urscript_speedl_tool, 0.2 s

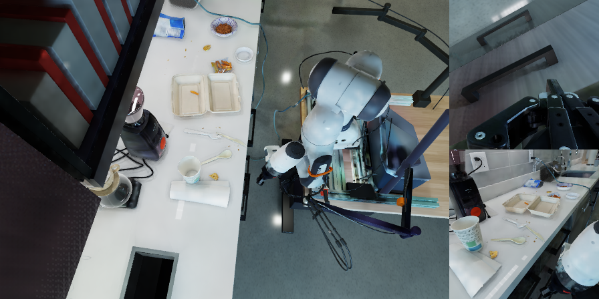R 150 1259 481, -29 96 5, -55 -12 -83, 0. Camera 1114, -1 89 45, 100 1 0

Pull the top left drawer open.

speedl(in_tool([-0.075, 0.142, -0.101, -0.19, -0.26, -0.56]), a=5)
rq_move(254)
